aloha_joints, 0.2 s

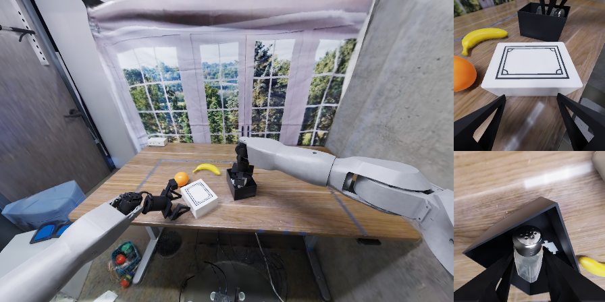R joints -84 -22 92 68 12 27 81, 711 -18 62, 6 -2 -100, 26 97 -1, 46. L joints 14 59 -23 -104 41 31 34, 593 256 45, 49 -67 -56, -80 -60 1, 89. Torso joints -345. Base. Camera 153 62 574, 86 0 -51, 0 -100 0
[0.241, 1.037, -0.402, -1.823, 0.722, 0.535, 0.598, 0.99, -1.461, -0.376, 1.613, 1.193, 0.205, 0.469, 1.410, 0.52, -0.345, 0.000, 0.000, 0.000]

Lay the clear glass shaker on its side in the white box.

[0.241, 1.037, -0.402, -1.823, 0.722, 0.535, 0.598, 0.99, -1.451, -0.372, 1.615, 1.187, 0.219, 0.467, 1.393, 0.44, -0.345, 0.000, 0.000, 0.000]
